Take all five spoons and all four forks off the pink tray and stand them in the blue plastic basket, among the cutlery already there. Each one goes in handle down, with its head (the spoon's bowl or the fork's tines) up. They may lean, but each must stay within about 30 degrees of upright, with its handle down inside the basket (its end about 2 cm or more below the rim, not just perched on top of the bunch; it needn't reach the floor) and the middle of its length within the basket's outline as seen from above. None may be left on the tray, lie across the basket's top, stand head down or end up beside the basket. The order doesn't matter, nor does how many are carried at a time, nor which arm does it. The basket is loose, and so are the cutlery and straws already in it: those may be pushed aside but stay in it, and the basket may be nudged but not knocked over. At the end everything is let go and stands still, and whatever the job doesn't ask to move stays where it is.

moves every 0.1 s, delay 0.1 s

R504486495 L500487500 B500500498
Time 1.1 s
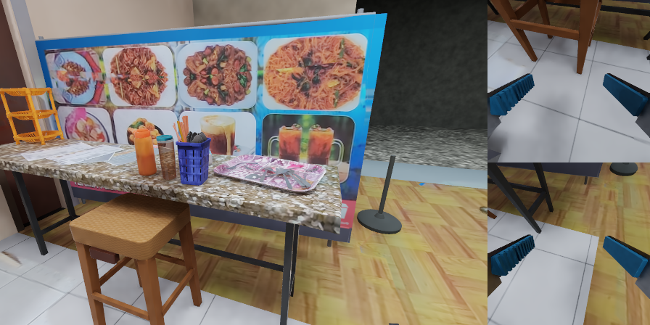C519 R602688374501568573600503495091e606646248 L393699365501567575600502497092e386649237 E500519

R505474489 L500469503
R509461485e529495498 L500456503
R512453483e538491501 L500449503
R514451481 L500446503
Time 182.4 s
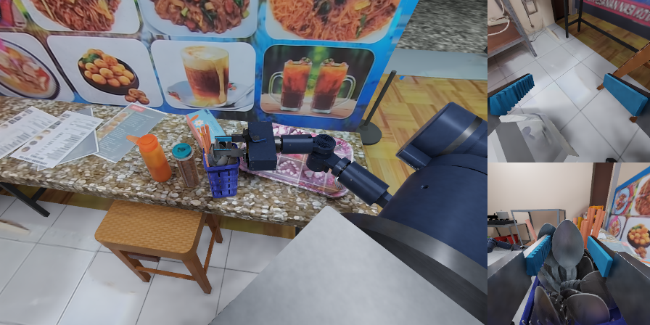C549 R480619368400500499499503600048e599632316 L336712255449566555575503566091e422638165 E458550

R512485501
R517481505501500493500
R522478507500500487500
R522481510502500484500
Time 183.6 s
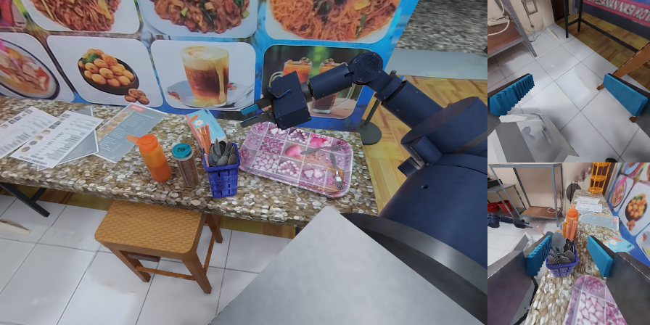C549 R499601375411546499500502600047e622599348 L336712255449566555575503566091e422638165 E458550

hold
hold
hold
R500502501500499499500e499499501
R503508502502499497500e501498500
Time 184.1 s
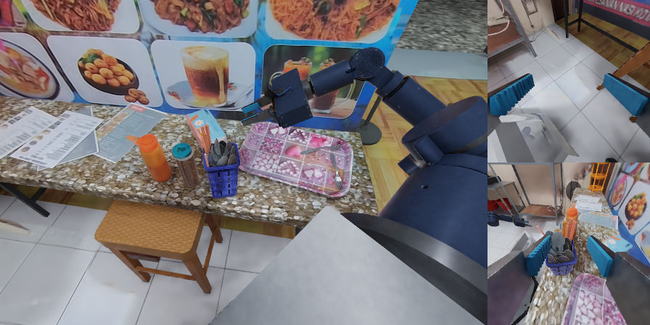C549 R500600376412547499500502600047e622598349 L336712255449566555575503566091e422638165 E458550

R508514503506498496500e505496498
R513522504509496493500e508494497
R517529505511494491500e509492497
R521535505513492489500e511490497
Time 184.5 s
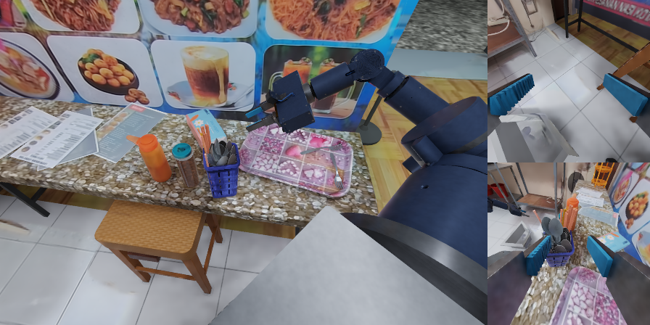C549 R504607377416554500495491599047e624596348 L336712255449566555575503566091e422638165 E458550

R526539505514491487500e512488496
R531541505515489485500e512486496
R536543505515487484500e512484496
R540544504515485483500e513483496
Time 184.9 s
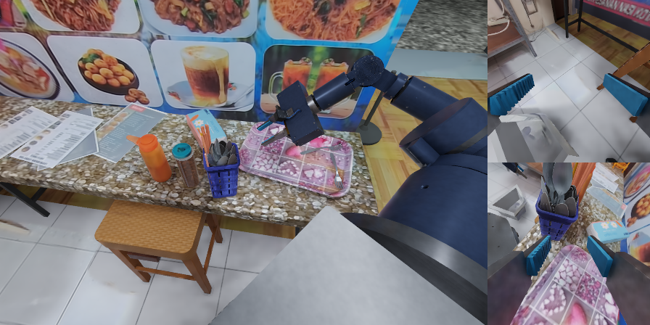C549 R515624379428569502476472593047e629591347 L336712255449566555575503566091e422638165 E458550

R545544503515483482500e512482496
R549542503514481482500e512481496
R552540502512480481500e511480497
R554537500511480481500e510480497
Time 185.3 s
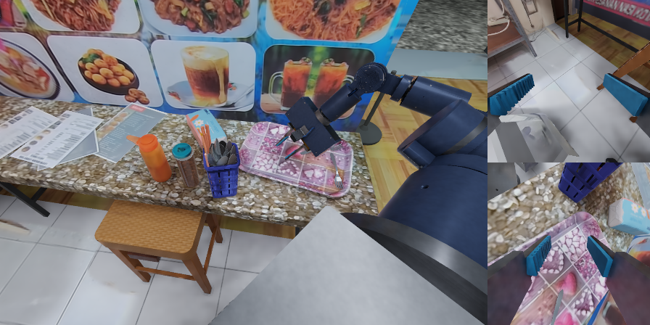C549 R534642381448585503444463574047e634583345 L336712255449566555575503566091e422638165 E458550

R555532499509479482500e509480497
R555528499507478482500e507480498
R554524499506479483500e506481499
R552520498504480484500e505482498
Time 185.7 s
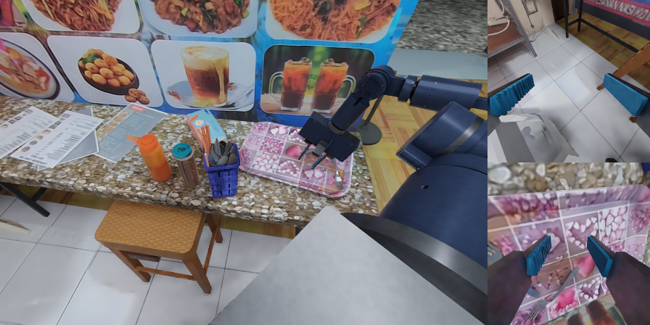C549 R557656381471596502415474546047e637575344 L336712255449566555575503566091e422638165 E458550

R548516498502481486500e504483499
R543512499502483488500e503485499
R537509498501486489500e502487499
R530506498500489491500e501490500
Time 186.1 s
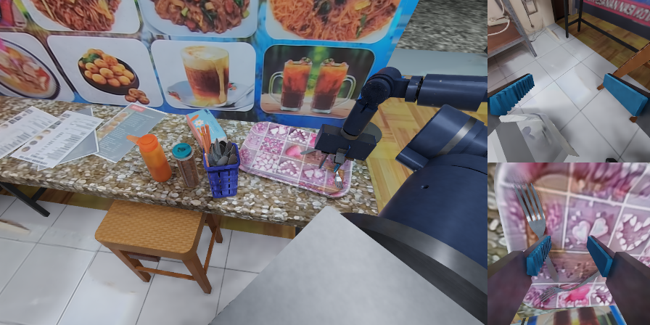C549 R576662380491600501403491520047e639568343 L336712255449566555575503566091e422638165 E458550

R521503499500492494500e501493500
R512502499500495496500e500496500
R505501500e500498500
hold
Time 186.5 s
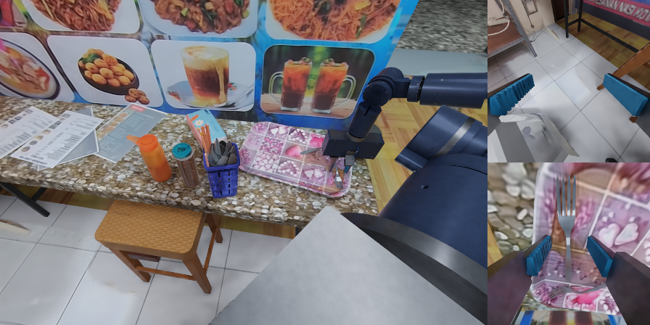C549 R584664380499600501401499510047e640566344 L336712255449566555575503566091e422638165 E458550

hold
hold
hold
R500502500500500501471
R500503500500500501471
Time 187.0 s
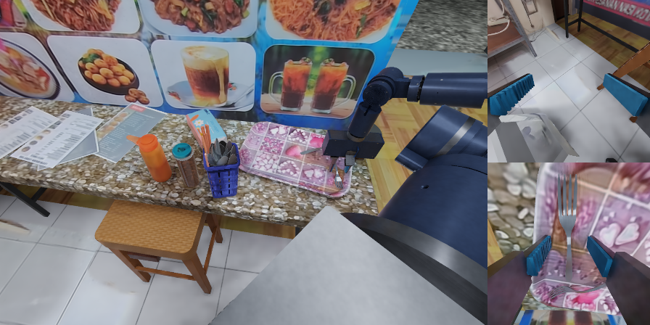C549 R584664380499600501400499510039e640565344 L336712255449566555575503566091e422638165 E458550

R501503500500499500487
R501503501
R501503500
R500503500
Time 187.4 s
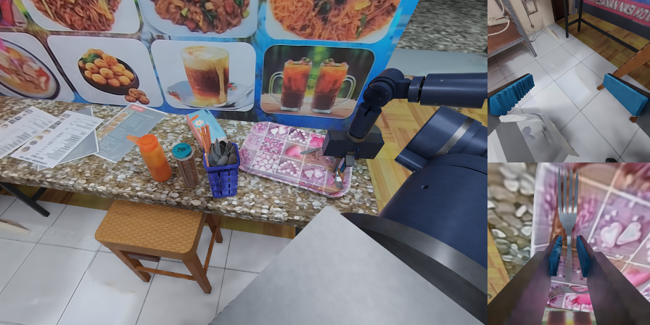C549 R584665380498600501400498509019e640565343 L336712255449566555575503566091e422638165 E458550

hold
R500502500
R500502500
R500502500
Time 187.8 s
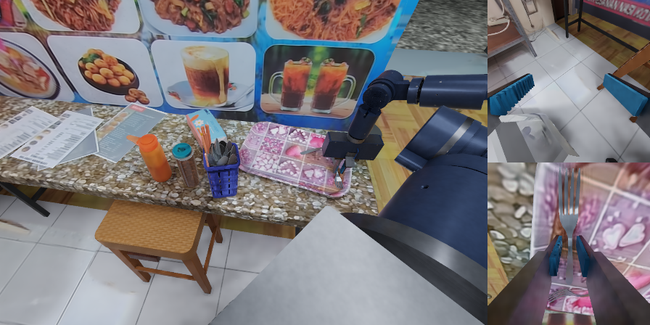C549 R585666380499600501400499509019e640566343 L336712255449566555575503566091e422638165 E458550

R500503500
R500503500
R500502500
R500502500
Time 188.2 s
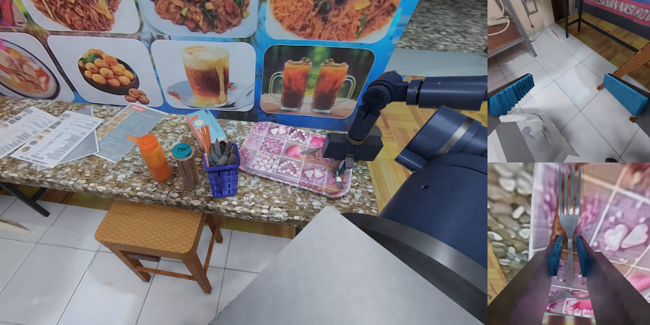C549 R585667380499600501400499509019e639567343 L336712255449566555575503566091e422638165 E458550

R500503500
hold
hold
hold
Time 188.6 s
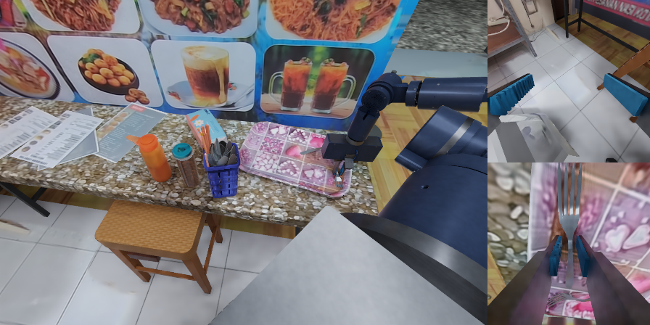C549 R585668380499600501400499509019e639567344 L336712255449566555575503566091e422638165 E458550

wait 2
R500500501499500500487
R500499501499499500487
R498499501500501500500
R497499501500504500500
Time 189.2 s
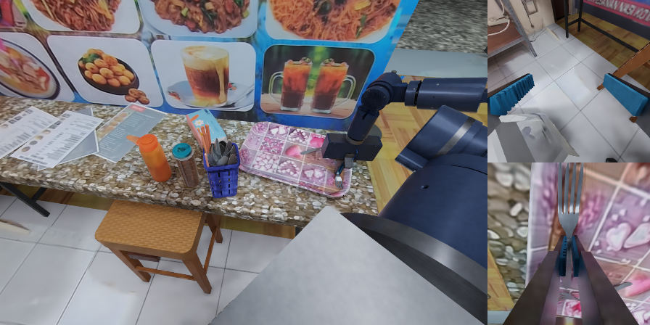C549 R585668381499600501400499509007e639568344 L336712255449566555575503566091e422638165 E458550

R497499502500504500500
R497499502500503500500
R498500501
R498500501500502500500
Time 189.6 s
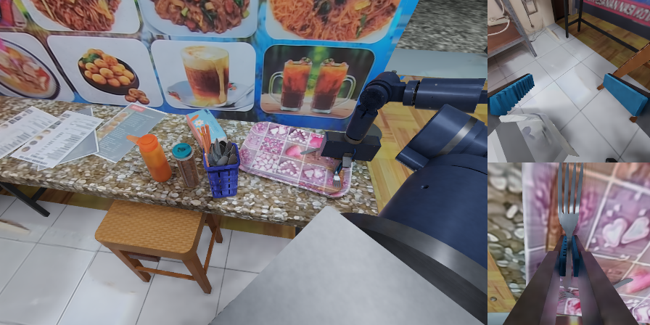C549 R584667381499600501401499514007e639569344 L336712255449566555575503566091e422638165 E458550

R498500502499503500500
R498500502
R498499501500502500500
R498500501500503500500
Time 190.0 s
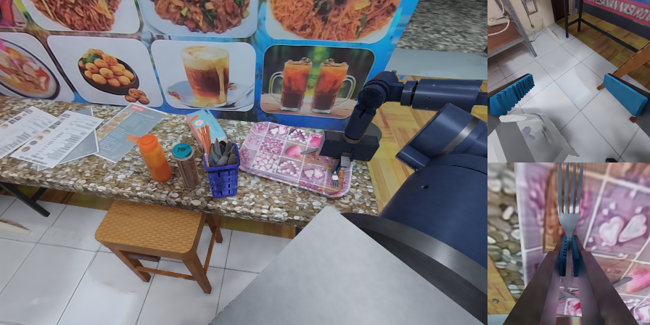C549 R583667381499600500402499518007e638571344 L336712255449566555575503566091e422638165 E458550

R498500502
R498500501500501500500
R499500501500502500500
R498500501
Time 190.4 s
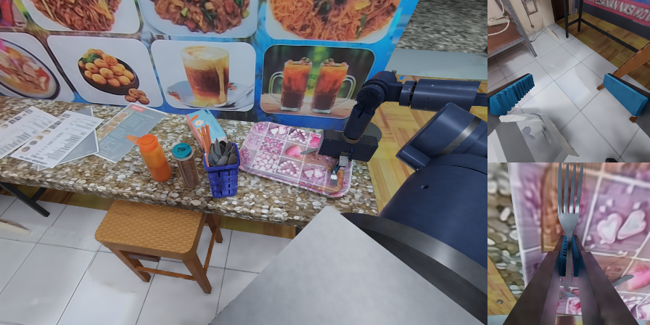C549 R582667382499600501402499521007e638572345 L336712255449566555575503566091e422638165 E458550

R498500501499502500500
R498500501499503500500
R498500501
R498500501500502500500
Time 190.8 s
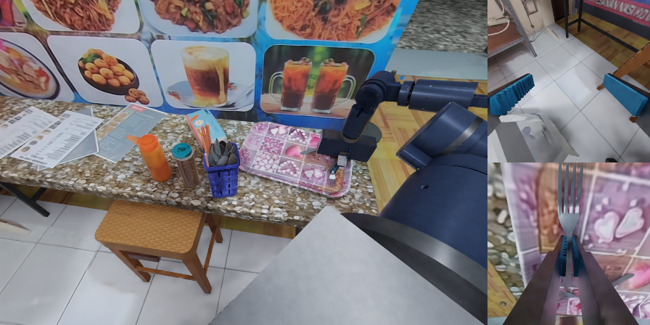C549 R581667382499600500403498524007e637573345 L336712255449566555575503566091e422638165 E458550

hold
hold
hold
hold
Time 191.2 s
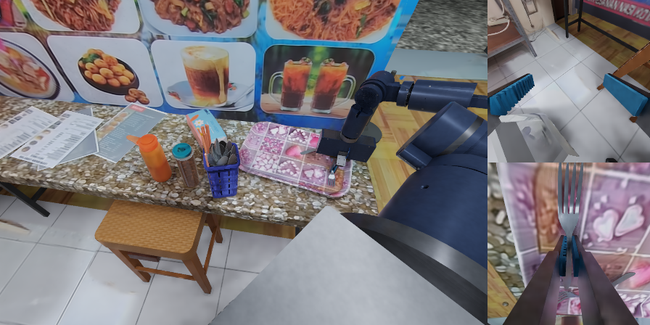C549 R581668382499600501403499526007e637574345 L336712255449566555575503566091e422638165 E458550

hold
R499499501500500499509
R499497501500500499509
R497492491
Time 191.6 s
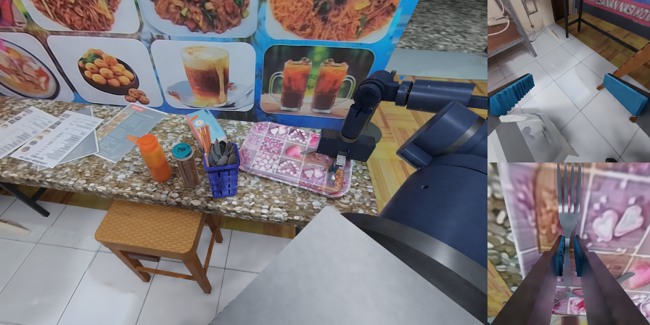C549 R580667382499600500403499525013e637574345 L336712255449566555575503566091e422638165 E458550

R495488482
R495487479
R495487479
R496488481
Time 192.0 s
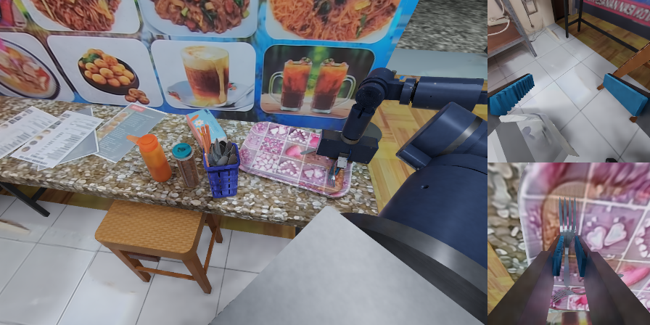C549 R579663376500600501403499526015e638570345 L336712255449566555575503566091e422638165 E458550

R497489483
R497491486
R497493489
R498497494
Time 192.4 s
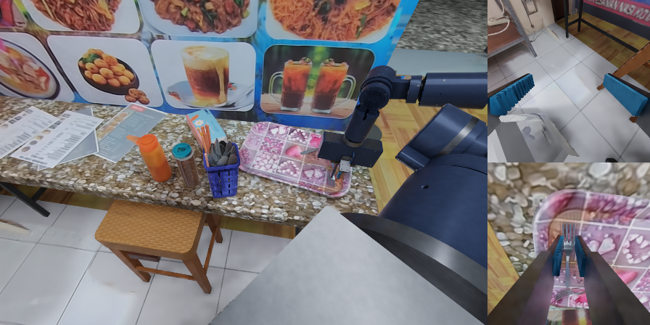C549 R577658369500600501403499526015e639566344 L336712255449566555575503566091e422638165 E458550

hold
hold
hold
R501500499500500500519
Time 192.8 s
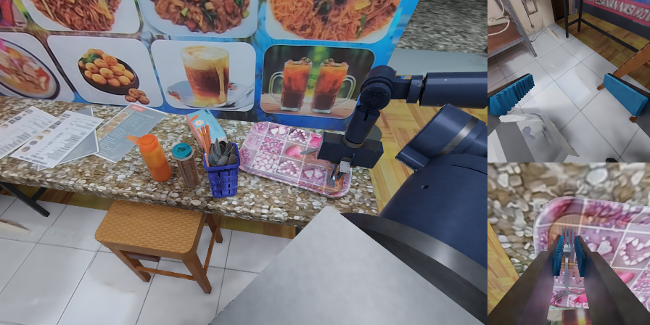C549 R576658368499600501403499525015e639565344 L336712255449566555575503566091e422638165 E458550

R501501499500501500519
R501502499500501500505
R501502499
R501502498500501501500
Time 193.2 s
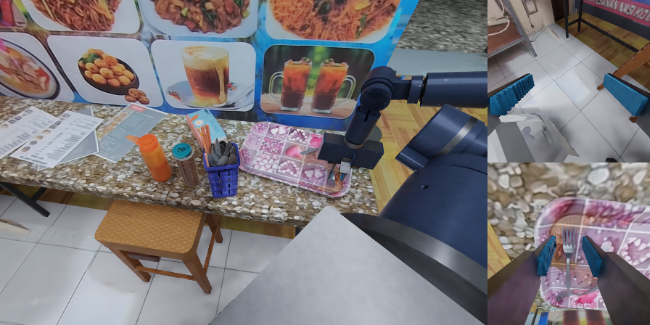C549 R577658367500600500404500526034e639564344 L336712255449566555575503566091e422638165 E458550

R500502499
R501502499
R500502500
R500503500
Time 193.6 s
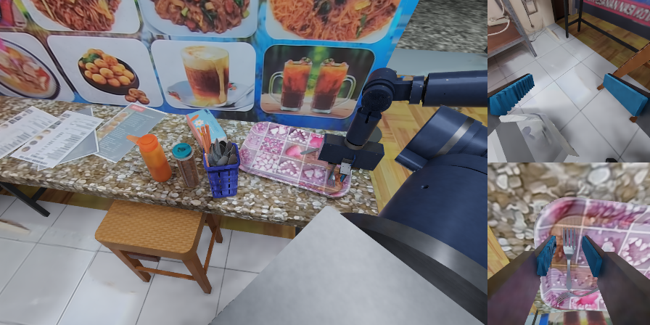C549 R577659367499600501404499527034e640563344 L336712255449566555575503566091e422638165 E458550

R500503500
R501502499
R500502499
R500502500
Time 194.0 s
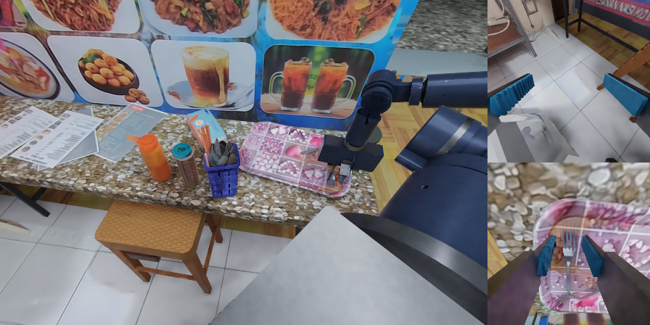C549 R577660367498600500404498527034e640563344 L336712255449566555575503566091e422638165 E458550

R500502500
R500503500
R500503500
R500502500
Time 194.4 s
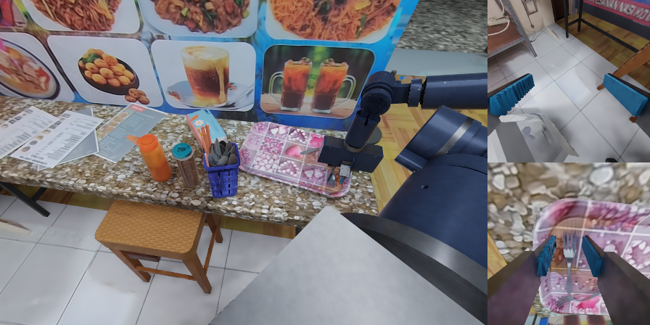C549 R577661367499600500404499527034e640564344 L336712255449566555575503566091e422638165 E458550

R500502500
R500503500
hold
hold
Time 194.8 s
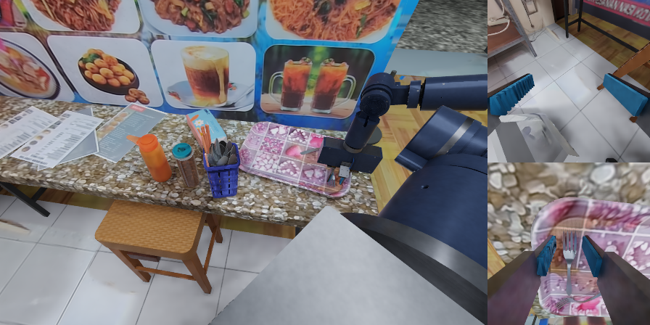C549 R577662367499600500404499527034e640565344 L336712255449566555575503566091e422638165 E458550

R500502500
R500503500
R500503500
R500502500
R500502500
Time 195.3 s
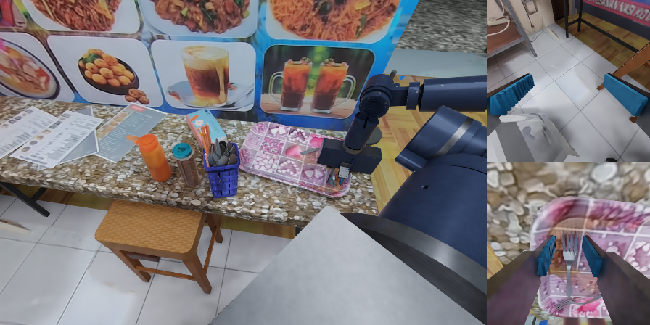C549 R577663367499600500404499527034e639565344 L336712255449566555575503566091e422638165 E458550

R500503499
hold
R500502500
hold
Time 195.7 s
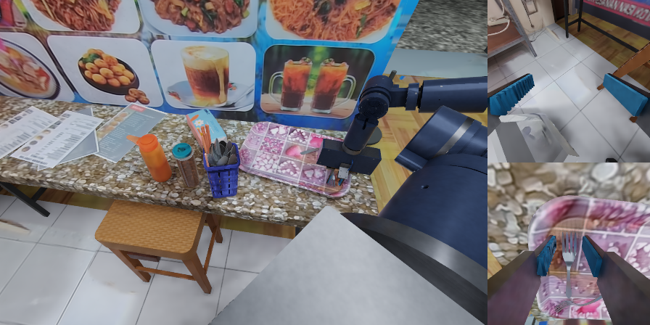C549 R577664367499600500404498527034e639566344 L336712255449566555575503566091e422638165 E458550

R500502500
R500503500
R500503500
R500502500
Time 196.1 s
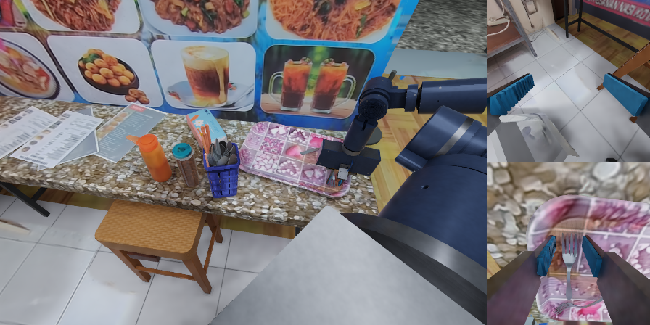C549 R577665367499600500404499527034e639566344 L336712255449566555575503566091e422638165 E458550

R500502500
hold
R500502500
R500503500
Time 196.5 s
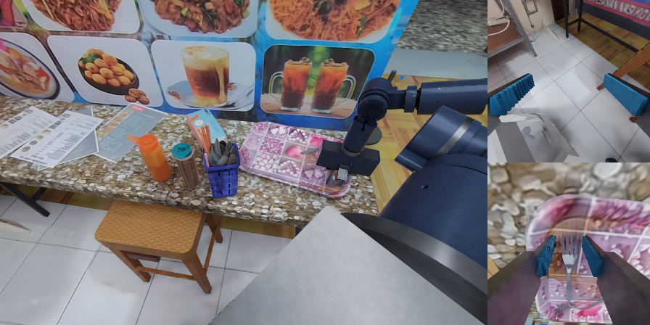C549 R577665367499600500404498527034e639567344 L336712255449566555575503566091e422638165 E458550

R500502500
R500502500
R500503500
R500503500
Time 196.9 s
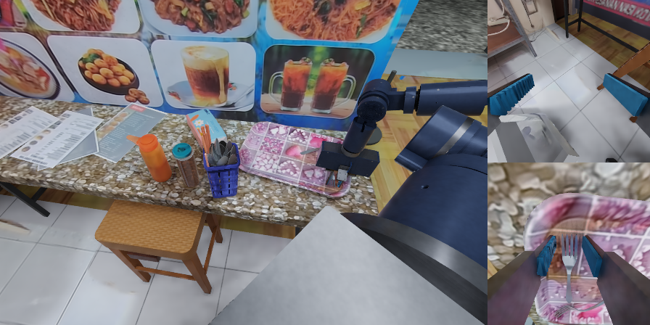C549 R577666367499600500404499527034e639568344 L336712255449566555575503566091e422638165 E458550

R500502500
R500502500
R500503500
R500503500
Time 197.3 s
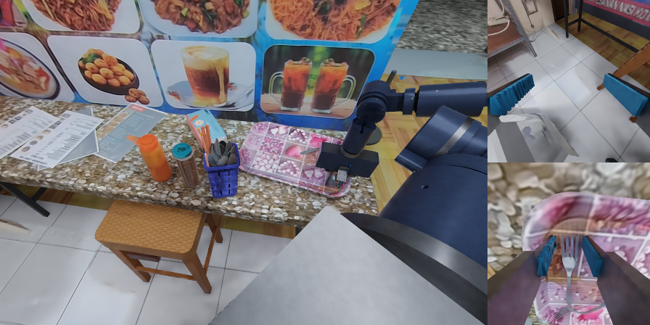C549 R577667367499600500404499527034e639568344 L336712255449566555575503566091e422638165 E458550

R500502500
hold
R500502500
R500503500
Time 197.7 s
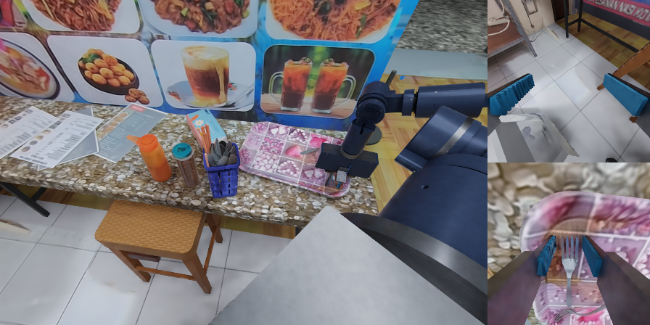C549 R577668367499600500404499527034e639569344 L336712255449566555575503566091e422638165 E458550

R500502499
R500502500
R500503500
R500500500
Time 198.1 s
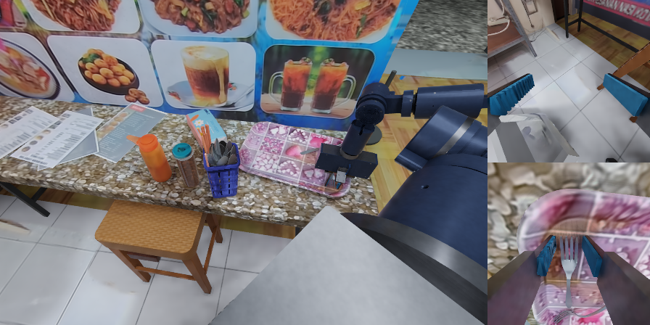C549 R577669367498600501404498527034e639569344 L336712255449566555575503566091e422638165 E458550

R500500500
R500500500
R500499500
hold
R501500500500500500465
R500500500500500500465
R500500499500500500477
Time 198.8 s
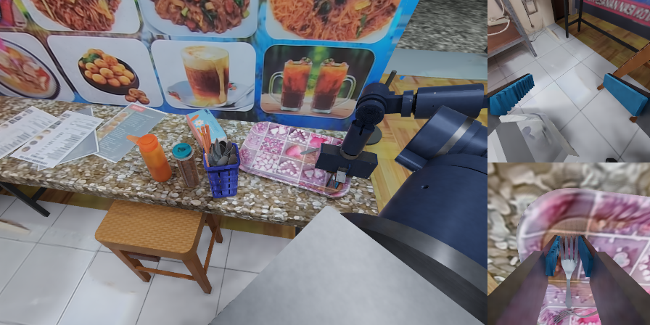C549 R577669367498600501404498527023e639569344 L336712255449566555575503566091e422638165 E458550

R500500500500500500477
R500500500500500500477
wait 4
R499495500499501500490
R499490500
R496482500498502501490
R495476499496503502490
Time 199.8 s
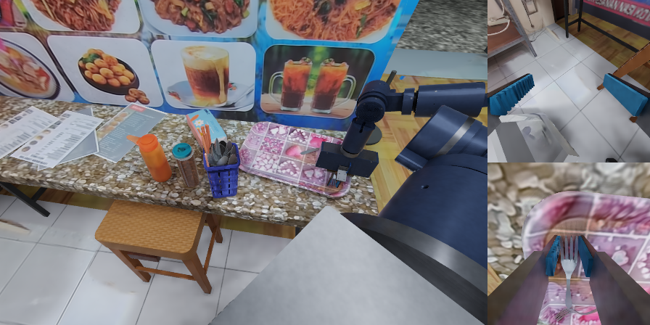C549 R577666367499600499404499529023e639569344 L336712255449566555575503566091e422638165 E458550

R487468499491507503490
R479463498488510505490
R471462497487511507490
R469463497487511507490
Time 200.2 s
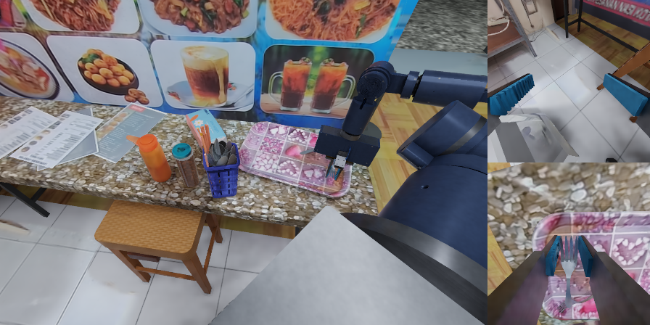C549 R571653366493599486408499539023e637572346 L336712255449566555575503566091e422638165 E458550

R466462498487511508490
R465461497487511508490
R463461497488511508490
R461461497488511509490
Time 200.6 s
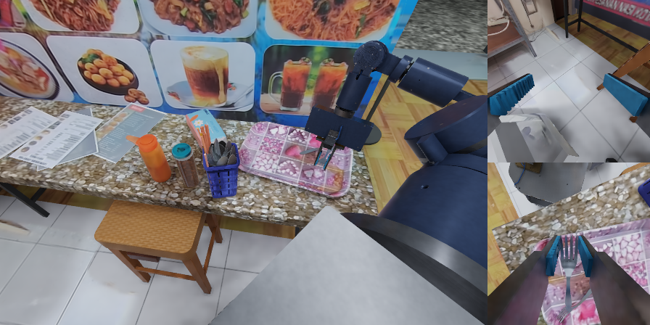C549 R557637364478593469417499555023e629580352 L336712255449566555575503566091e422638165 E458550

R460461496488511510490
R459461496489511510490
R458461496490510511490
R458462496490510511490
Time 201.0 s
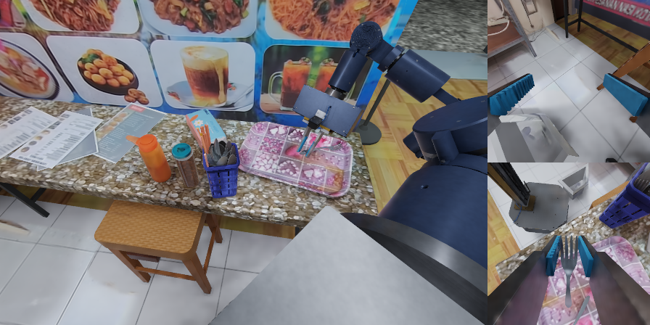C549 R540620362460582459427499569023e621585357 L336712255449566555575503566091e422638165 E458550

R457463496490511511490
R457462496491511512490
R457463496492510512490
R456464496492510512490
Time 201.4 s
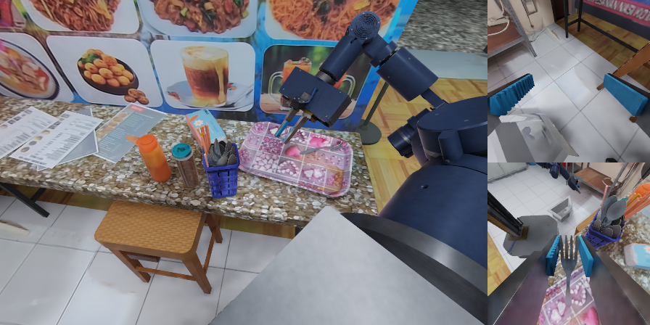C549 R522605361440567456440499580023e615588360 L336712255449566555575503566091e422638165 E458550

R455464496492510512490
R456464496493510512490
R456465496494510513490
R455466497494510513490
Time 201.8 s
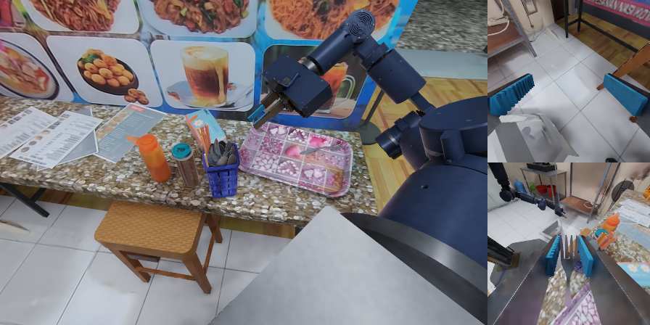C549 R503589359423550460454499589023e609592361 L336712255449566555575503566091e422638165 E458550

R454467497495510513490
R454467496496510513490
R460471496496509511490
R465475497497508510490
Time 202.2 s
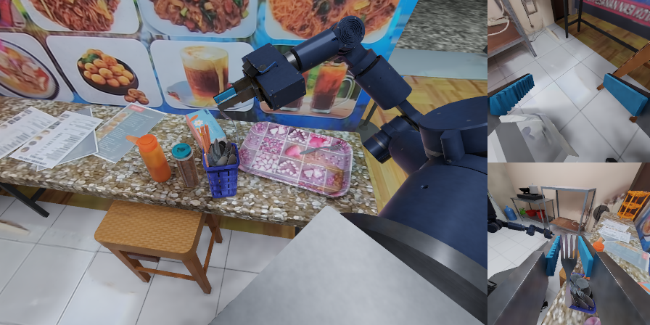C549 R484575357410531469468500595023e603596362 L336712255449566555575503566091e422638165 E458550

R476483498498505507490
R484489498499503504490
R492494499
R498498499
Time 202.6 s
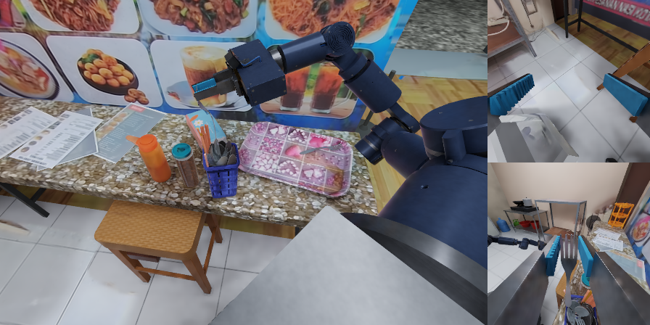C549 R475568356406523475474500597023e598597363 L336712255449566555575503566091e422638165 E458550

hold
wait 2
R502501502500500501490
R503503503500500502490
R505504504499500503490
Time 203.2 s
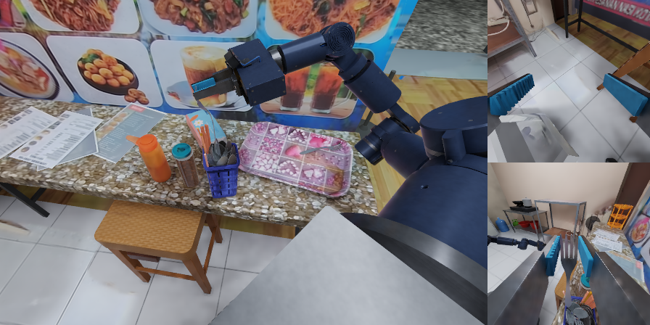C549 R475568357406522475475499597023e598598363 L336712255449566555575503566091e422638165 E458550

R506505505499500503490
R505506505499500503490
R505505505499500503490
R506505504499500503490
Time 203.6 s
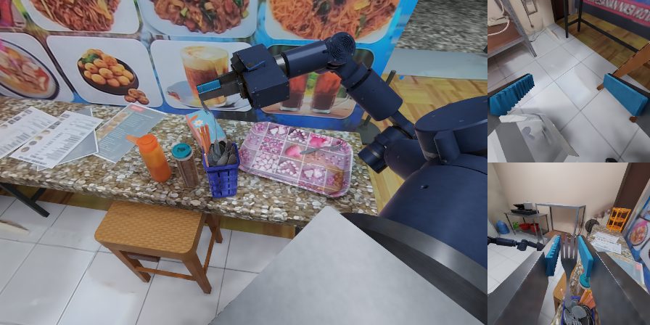C549 R477570358405517475474498597023e601602359 L336712255449566555575503566091e422638165 E458550

R506505504499500503490
R506505505499500503490
R506505505499500503490
R505505504499500503490
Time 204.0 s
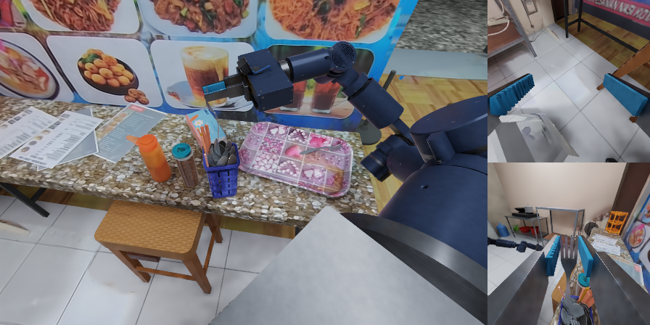C549 R480572361404512475475498597023e602606356 L336712255449566555575503566091e422638165 E458550

R505505504499500503490
R506505505499500503490
R506506505499500503490
R506505505499500503490
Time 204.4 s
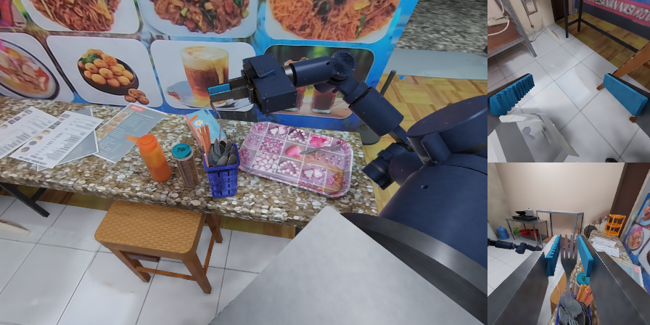C549 R482574363403508475475497597023e603609352 L336712255449566555575503566091e422638165 E458550

R506505504499500503490
R506505504499500503490
R505505505499500503490
R503507503
